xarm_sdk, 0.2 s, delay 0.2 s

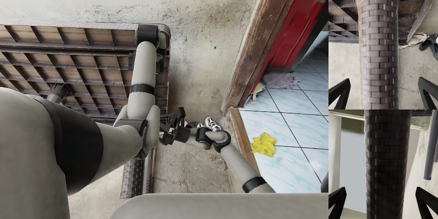R 446 100 694, 23 95 18, 18 14 -97, 89. L 670 136 790, 58 14 -80, 3 -99 -16, 89. Base. Camera 66 59 1163, 70 0 -71, 0 -100 0
right.set_servo_cartesian([445.6, 99.7, 694.4, -79.3, -8.2, -15.3])
right.set_gripper_position(840)
left.set_servo_cartesian([670.1, 135.6, 790.0, -169.0, -35.5, -4.8])
left.set_gripper_position(840)
base.move(0.0, 0.0, 0.0)

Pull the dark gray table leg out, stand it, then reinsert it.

right.set_servo_cartesian([428.4, 77.3, 688.1, -77.7, -7.8, -15.7])
right.set_gripper_position(848)
left.set_servo_cartesian([662.6, 129.5, 804.6, -161.8, -38.5, -8.6])
left.set_gripper_position(850)
